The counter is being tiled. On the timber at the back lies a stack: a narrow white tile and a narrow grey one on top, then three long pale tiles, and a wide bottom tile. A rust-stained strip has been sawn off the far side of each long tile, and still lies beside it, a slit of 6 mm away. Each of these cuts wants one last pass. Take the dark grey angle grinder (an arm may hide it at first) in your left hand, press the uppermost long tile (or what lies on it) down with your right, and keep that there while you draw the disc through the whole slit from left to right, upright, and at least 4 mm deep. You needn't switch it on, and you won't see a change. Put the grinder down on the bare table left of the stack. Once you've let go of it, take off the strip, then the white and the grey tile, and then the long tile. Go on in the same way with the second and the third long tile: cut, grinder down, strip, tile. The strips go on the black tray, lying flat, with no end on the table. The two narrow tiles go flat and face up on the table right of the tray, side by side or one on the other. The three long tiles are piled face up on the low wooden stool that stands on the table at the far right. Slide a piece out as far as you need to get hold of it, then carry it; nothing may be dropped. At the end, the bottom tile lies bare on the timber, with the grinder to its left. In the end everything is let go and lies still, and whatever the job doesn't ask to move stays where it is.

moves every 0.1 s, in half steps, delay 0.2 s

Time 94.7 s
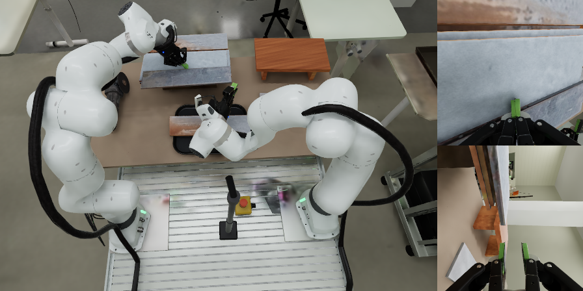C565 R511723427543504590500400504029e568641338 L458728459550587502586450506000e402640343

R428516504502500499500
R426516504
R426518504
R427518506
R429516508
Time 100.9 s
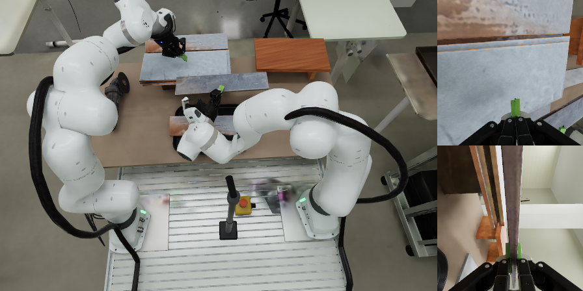C565 R501723426541502591501400502011e561645339 L458718462550586503586450506000e402641345

R573490494498502501490 L492514552
R573488494498502501490 L491514563
R571490494 L489516570501502502500
R573488494498502499490 L491516565
R573490494 L492512558
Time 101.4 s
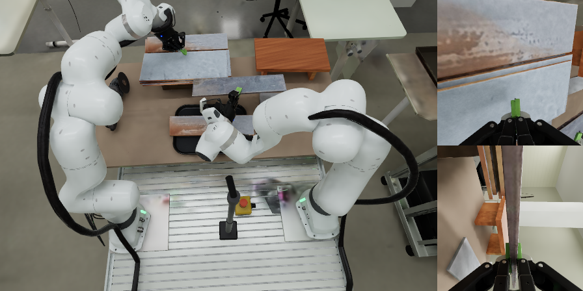C565 R520724424541506591501400506011e573637333 L457722476550586503586450504000e401648356

R569488495498500499490 L493510556498502501500
R571486494498500501490 L494508537
R571488494 L497502518
R572486496499502498490 L499496502
R570488497
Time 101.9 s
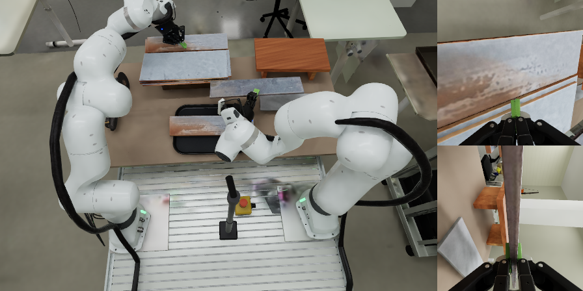C565 R537725422542510590501401511011e584632326 L455726489551586501586449503000e401661369

R568488497498500499490
R570486497
R570490499496500499490
R571494503496502499490
R564496505494502500490
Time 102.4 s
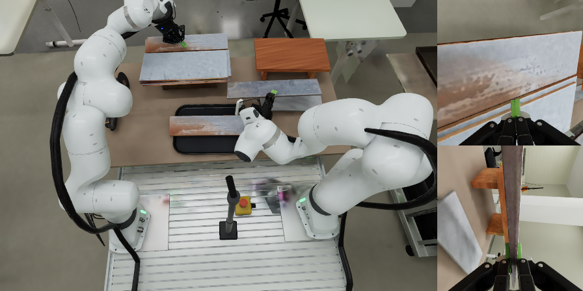C565 R555725421543513590501401514011e597629317 L455725489550586502586450503000e401661369

R558508513489502497490
R552522523481502497490
R549526528479504500490
R546524531479504500490
R542528530477504498490
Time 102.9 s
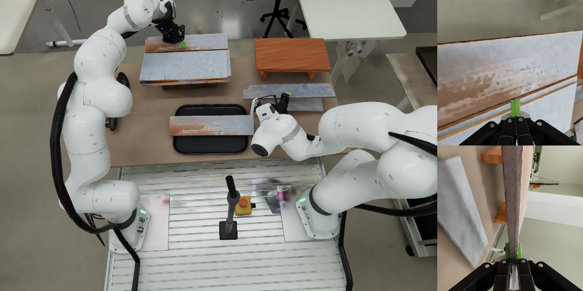C565 R572731422545524586501404527011e607630310 L455725489550587502586450503000e401661369

R540538532479504498490
R533540534482504497490
R523536529487502498490
R512512520493502498490
R504506515
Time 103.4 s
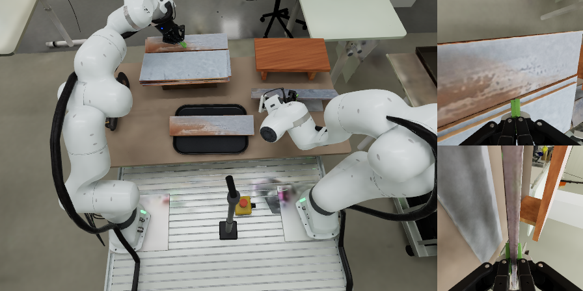C565 R584744428548543576502412548011e606629316 L455725489550587502586450503000e401661369

R499512513
R499520513
R500512515
R501502512
R501502512
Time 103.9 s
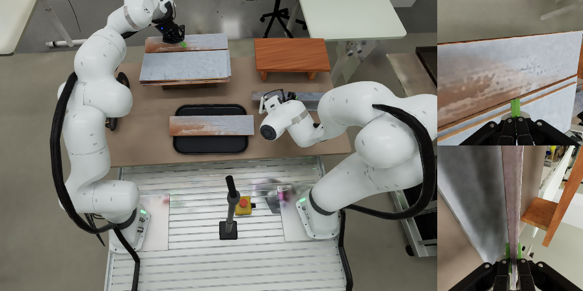C565 R585751430549545575502414551011e601629322 L455725489550587502586450503000e401661369

R501502512
R501498512
R501498510
R499500511
R499498511
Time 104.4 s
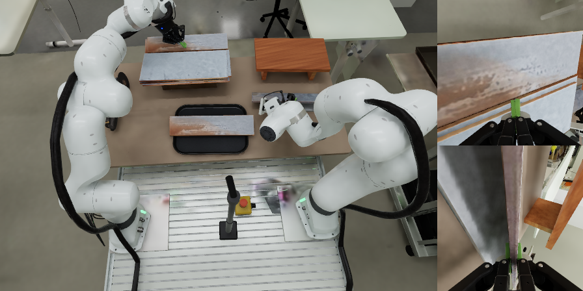C565 R585754431549545575502414551011e599630326 L455725489550587502586450503000e401661369

R499492511
R500490508
R500490508
R502492506
R501496502
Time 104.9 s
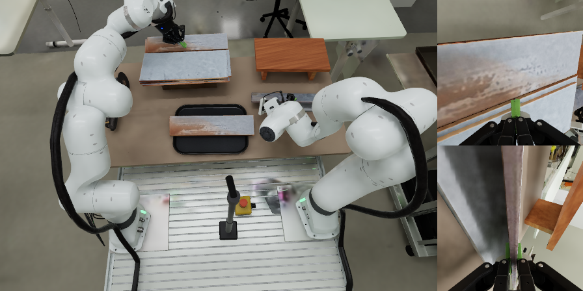C565 R585755431549545575502414550011e598630327 L455725489550587502586450503000e401661369

hold
hold
R501498502498500501490 L500506500
L500514500
R501498502492500502514 L499524498
R502498501490500501513 L499528498
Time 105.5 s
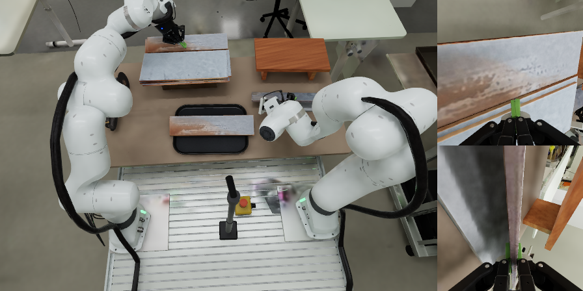C565 R585754432549544575501413550011e598630327 L455726489550587501586450503000e401661369

R502504499480500502528 L502518491
R502516491471500500520 L502504487
R501520483470500502520 L501498481
R500514479471500502511 L499500484
R500510469480500502507 L499504484
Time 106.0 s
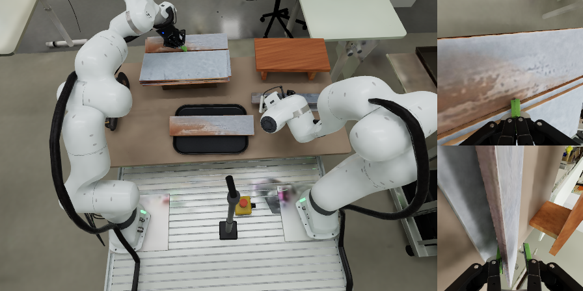C565 R585755432549553569501421561034e600630325 L455730488550587501587450503000e402660369

R498504465488502501500 L501504481
R497488459492500502500 L501504473
R498470457494500502500 L501504468
R495450462 L502502470
R492446465502500501500 L502502470
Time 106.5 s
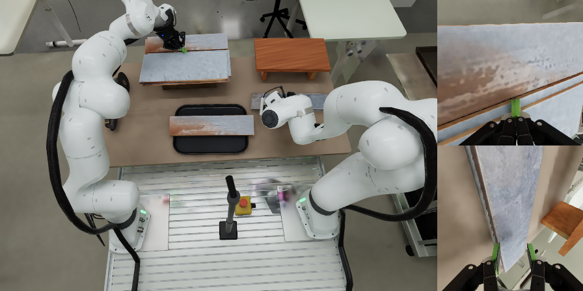C565 R585755425549563560502430572046e604629320 L455730485550587502587450503000e401657366

R489454476 L502502477
R478462496513498501493 L503502474
R465460514523498500493 L503504472
R465472516521498500495 L503504474
R467476516521500500494 L502502477
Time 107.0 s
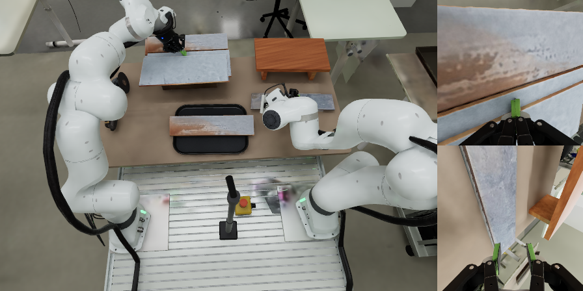C565 R582739421548559565501425566041e614631305 L455730480550587502587450503000e401653362

R461468525527498501494 L502502477
R462474521523498500500 L501502475
R459484516519498503500 L502502477
R449478519523498502500 L502502479
R429486512523498500500 L501502483
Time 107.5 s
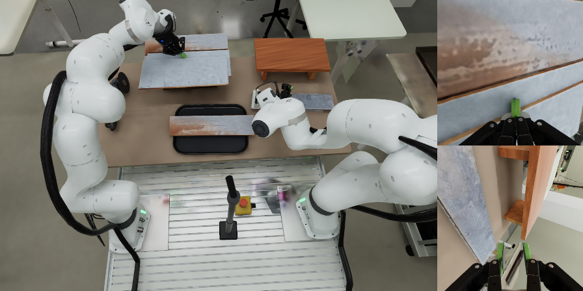C565 R573729426547542577501412548033e609630307 L455730476550587502587450503000e401650359

R426504502515500500500 L502502487
R429510499511500501500 L502502491
R432506496511500501500 L502502491
R430510495511500501500 L502502491
R429514493511500501500 L502502491
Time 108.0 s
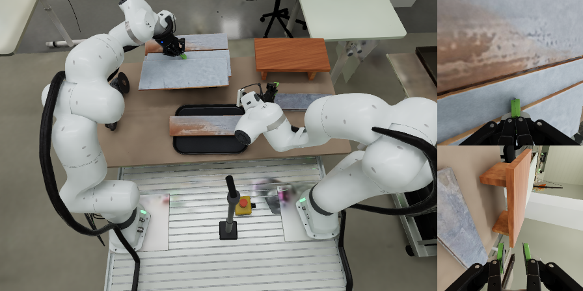C565 R556725428546528584500405532033e598630316 L455730475550587502587450503000e401649357

R430514495511500501500 L502502491
R430514495508500500500 L502502493
R429512497508500500500 L501500496
R429510497511500501500
R429512497511500501500
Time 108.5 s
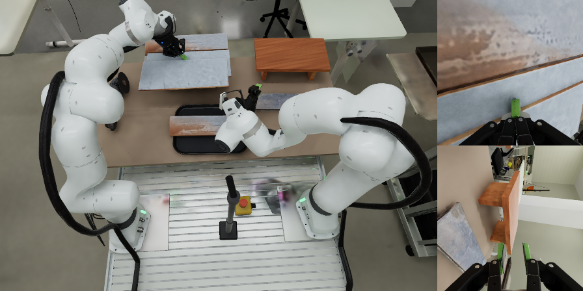C565 R539725427545519587500402522033e587631326 L455731474550587502587450503000e401649357

R428514495510500499500
R429512497510500499500
R429512497510498499500
R431514497508498500500
R429512499508500500500
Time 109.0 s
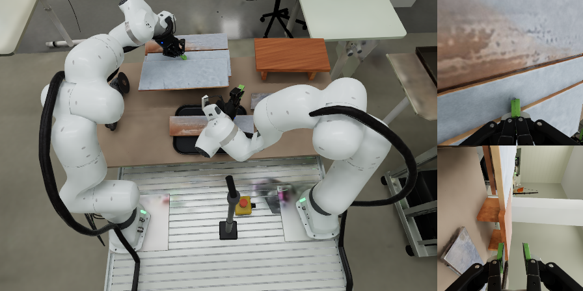C565 R519725426545508589500400509033e571638336 L455731474550587502586450503000e401648357

R427512500508500500500
R427514498508500500500
R429516499
R430516503
R429514506500500500500
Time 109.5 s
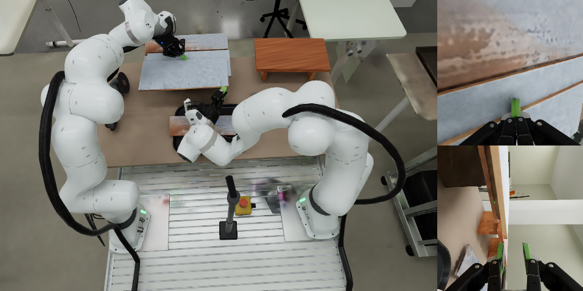C565 R500726425544500590500400500033e558648342 L455731474550587502586450503000e401648357

R429516506
R426518502
R426516504
R429514506
R429516506
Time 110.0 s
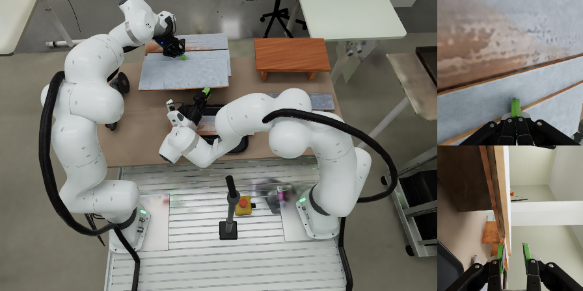C565 R482727425544499590501400499033e547659345 L455731474550587502586450503000e401648357

R433516505
R455514504
R466514504
R468514505
R464514504
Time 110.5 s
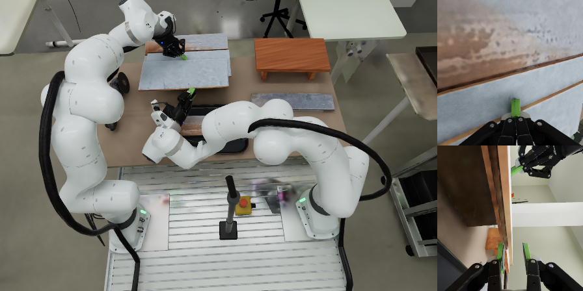C565 R467728426545499590501400499033e538670344 L455731474550587502586450503000e401648357

R470514502
R478512504
R480512504
R482514503
R482514501
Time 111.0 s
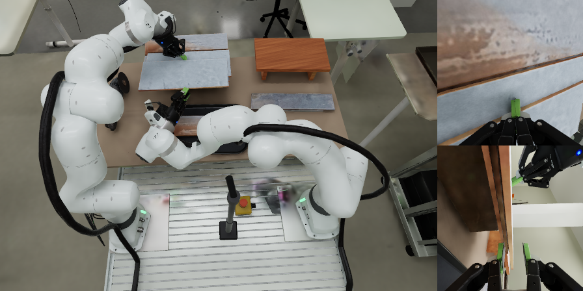C565 R461728426544500590501400499033e534676344 L455731474550587502586450503000e401648357

R488512501
R490512503
R488512503
R490512503
R492512502
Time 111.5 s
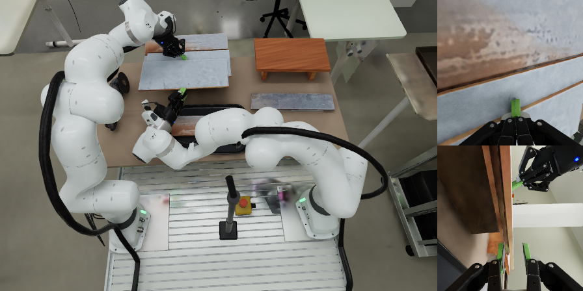C565 R458728426545500589501400499033e533679343 L455731474550587502586450503000e401648357

R499512502
R499512502
R498512501
R498512501
R499510502
R499506502
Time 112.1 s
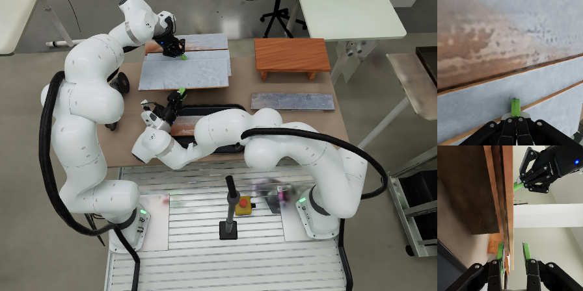C565 R457729426544500590500400499033e532680343 L455731474550587502586450503000e401648357

hold
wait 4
R502498506 L501498502
R503498512500498500500 L501496502
R503498526 L500476508
R502498537 L500456515
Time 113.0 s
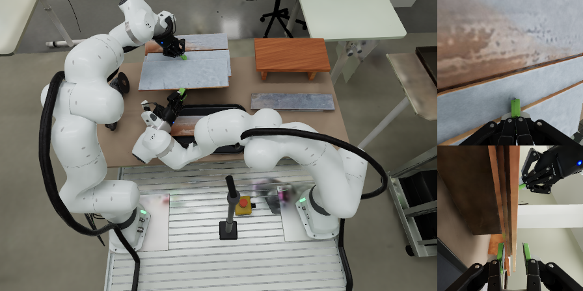C565 R457730427544500590500400500033e532681343 L455730474550587502586450503000e401648357

R499498540 L487450512502500508514
R496500537 L474460503504500513500
R496500524499498498468 L458478485508500521509
R497498518499498498468 L447490474511500524500
R498498507500500500470 L438500466512500528506
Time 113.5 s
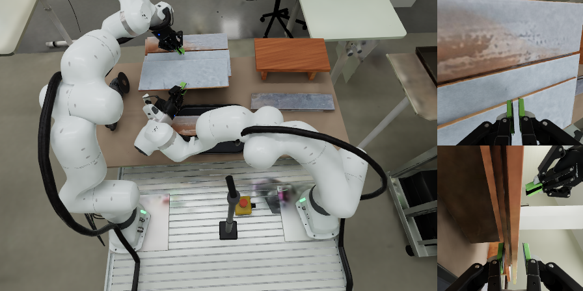C565 R457730436543500590500400500032e532682346 L452721474545589502589455502013e401647354

R499498502500500500480 L439500467515500529509
R500500500500500500488 L439498467515500529515
R500500500500500500492 L440498465514498527509
R500500500500500500492 L438498466512500528515
R500500500500500500492 L439496469513500530509
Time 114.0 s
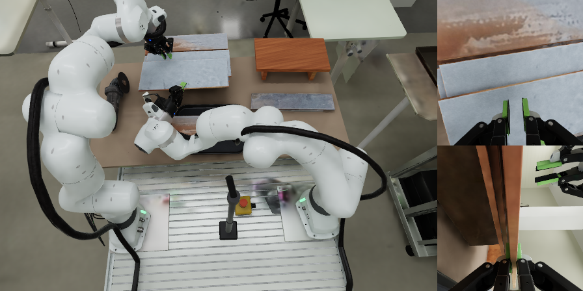C565 R457729437543500590500400500010e533682346 L436719465522597512598479497027e401638340

R501486498 L441496469515500529515
R501474498 L441496467514500527508
R512460497 L438496466514500527515
R520452496 L439494469514500527508
R546460500 L441494469514500527515
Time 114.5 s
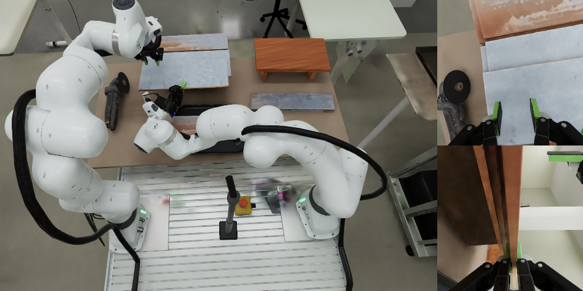C565 R457728437543501590501400501010e533680346 L420718455496598522600505496048e401632324

R559466504 L441496467512502528508
R573474506 L439494469515502529516
R573474506 L441492469514502527508
R574474504 L443494468514502527515
R574474504 L441494467514500527508
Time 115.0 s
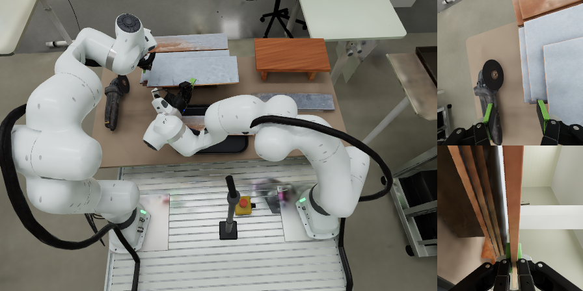C565 R470724437544502590501400502010e541667347 L403716445472591531595531496070e401630310

R573474508 L448508471512500521513
R573474515502500499491 L456520471509502516506
R571476515 L460526476508502512505
R568476520500500500491 L467538478506502507500
R567476523 L473550479
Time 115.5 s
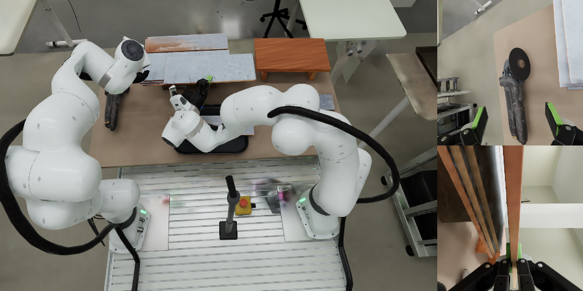C565 R488722440544503590500400503010e552654346 L389718436455580538587549500088e403630298

R568476527500500500491 L474558480
R568476527499500498491 L474556480
R565476525 L476556480
R565476525499498498491 L476556480
R568476527 L479548485
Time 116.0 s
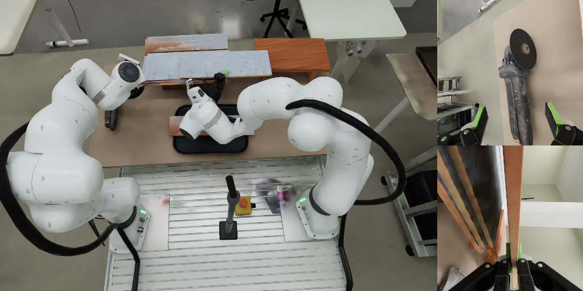C565 R506721446544506589501400507010e563646344 L380732428453579539586551500088e404631297

R566476527500500500491 L485540490
R564474528502500499491 L487534491
R563478526500500500491 L493520498
R566476527499500498491 L501506504
R568476527 L507498509
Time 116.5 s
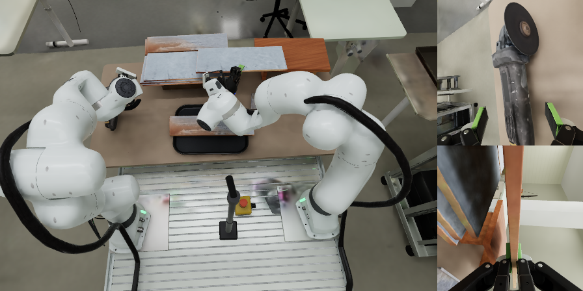C565 R523720453545510589501401510010e572640342 L375743423453579540586551500088e405631299

R564476528499500498491 L506498507
R564478528 L504500505
R566476527500500500491 L504500505
R566474527499500498491 L504500505
R566476527 L503500503
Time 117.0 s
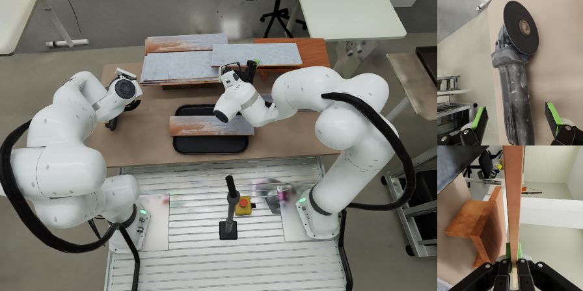C565 R540719459546513588501401514010e581636339 L375744423453579540586551500088e405631300

R564474528499498498491
R566478527
R566478527500500500491
R566476527499500498491
R563482526496500499491
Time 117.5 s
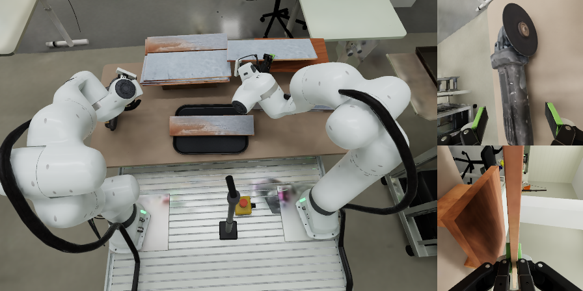C565 R556718465546517587501402518010e588633337 L375744424454579540586551500088e405631300

R566486521494500500491
R566490519493502498491
R537484512 Le490498501
R526490509499500498491 Le490498501
R523498508499500498491
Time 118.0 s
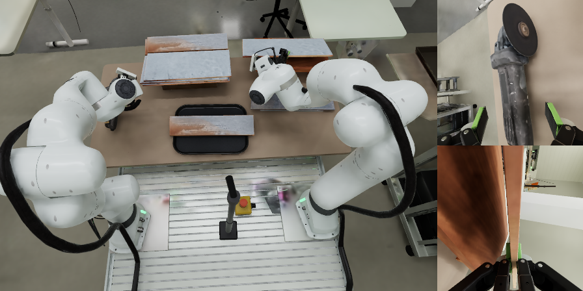C565 R575720471547524585501403526010e593632335 L375744424454579541586551500088e405631300

R536502509498500499491
R532496512499500498491
R517490510499500498491
R514488506
R514490506500500500491
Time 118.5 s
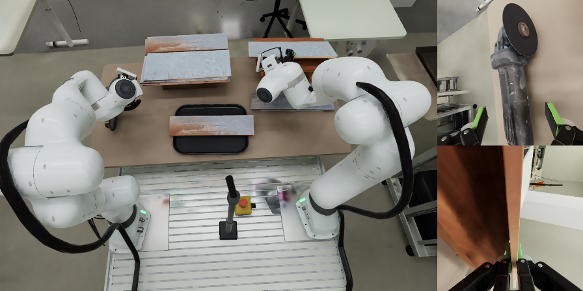C565 R581723472547527584501405530010e595632336 L375744424454579541586551500088e404630300

R515490508
R514492506
R510498506
R505504503
R503502503
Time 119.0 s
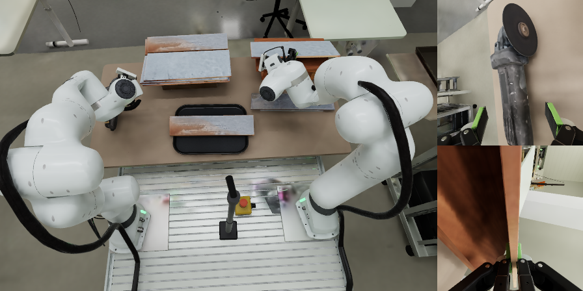C565 R584724473547528583501405531010e595632336 L375744424454579541586551500088e404630300

hold
R501494504
R501494504
R501494504
R501494504
R501494502
R500494500
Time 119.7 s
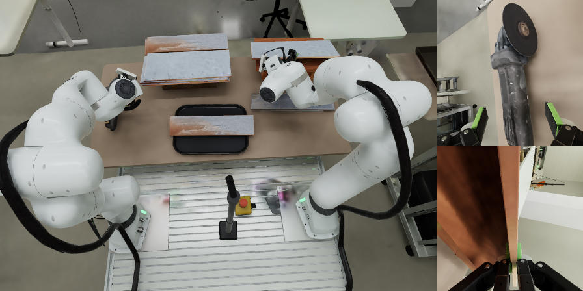C565 R584725473547528584501405531010e595632337 L375744424454579541586551500088e403630300

R500496500
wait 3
R500498500498502499491 L495506505
L491514511500498500500
R500500500489500499522 L476534524501494502500
R501504502484500501522 L468548534502492501500
R501504502482500501522 L470548533
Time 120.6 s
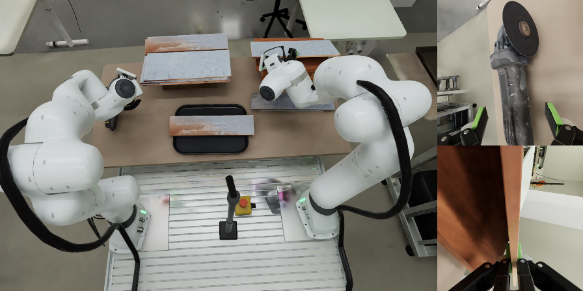C565 R585724474548528583500405532010e595632337 L374746425453579539586551501088e403630303

R502512501475500501522 L477536527502498499500
R501524498465500502513 L479526521
R501522496459500503510 L482528518
R500516494459500501500 L482532518
R500516485465500502505 L485522513500500500460
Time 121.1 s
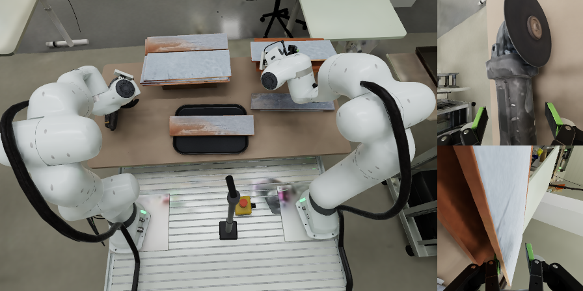C565 R585726473548546575500414552041e596632336 L367756431451579538586551504088e399631319

R497512482471500502500 L491514511500500500460
R497506474482500501500 L495506505502500499460
R497502468486500502500 L499502502502500499460
R497478461492500500500 L500500500500500500460
R497458459 L504502499500502500460
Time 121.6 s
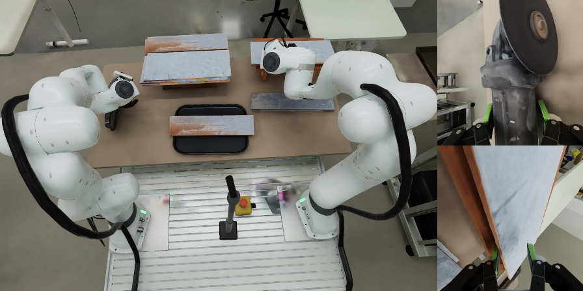C565 R585729469548563561501430571046e598631334 L364761434451578538586551505064e396632325

R488450458496496501500 L504502499500502500460
R478454458495494504500 L504502499500502500460
R482472474495496504500 L504502499
R464490483495488505487 L500472500500504500490
R442508487496480509487 L498442501500508500490
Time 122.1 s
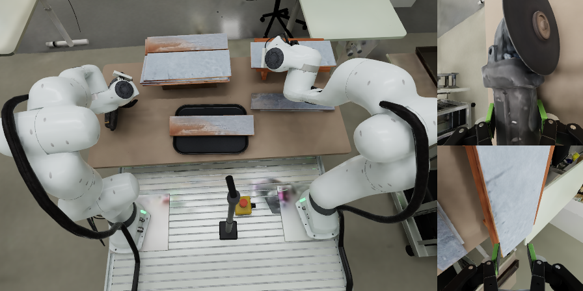C565 R583716460546564561500431572046e603629322 L363760434451578538586552505062e396632324

R429502483497476511489 L493414504502506501490
R459500487495486505500 L484424509505502505490
R464504491495490505493 L484432509503502503490
R459506493496486507493 L490434507501506502490
R447502490498484509494 L485406513504506501490
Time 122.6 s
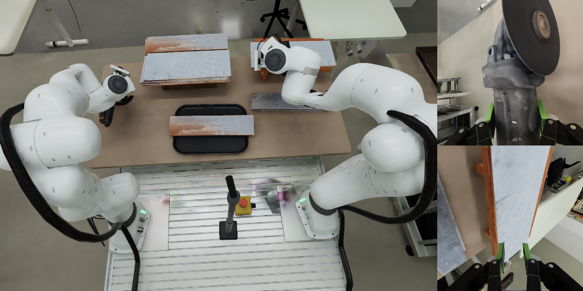C565 R572713457534567566493432573033e605629318 L363750434453578540586552500062e399631316

R448502486496482507493 L485396519505510503490
R440502486496480507493 L490412522501514502490
R454504490496486507494 L493438521501510502490
R451504489496484507492 L493436535499516502490
R436502487496478509493 L497436549495524504490
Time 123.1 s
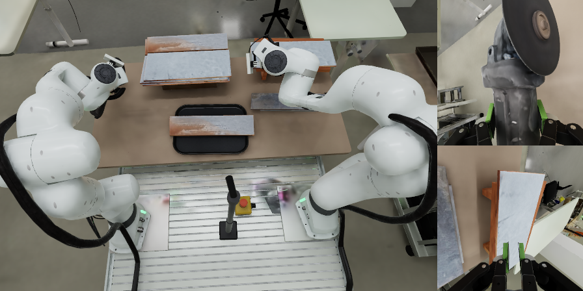C565 R558712454520569569486432572018e606629316 L362735436457579544585552490062e400630307

R425500484497476511486 L498432567494528500490
R432502486496476509493 L497436569494530500490
R429508493494476510490 L500442565492532500490
R429514499494478510500 L502440564494530500490
R427522508496480509500 L500436566494530500490
